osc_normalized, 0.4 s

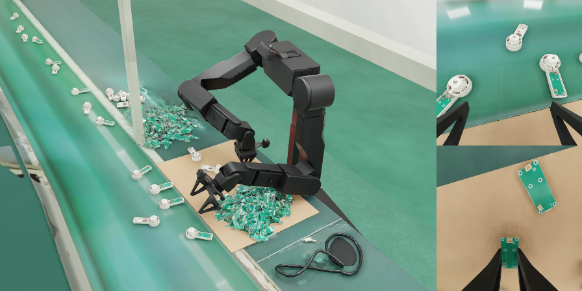R 176 23 24, -3 -2 -100, 4 100 -2, 18. L 449 226 66, 80 -2 -60, -2 -100 1, 99. Camera 823 1487 1213, -28 -78 -56, -94 34 0

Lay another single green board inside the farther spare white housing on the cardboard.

[0.017, -0.012, 0.086, 0.000, -0.004, -0.007, 0.73, 0.000, 0.000, 0.000, 0.000, 0.000, 0.000, -0.98]
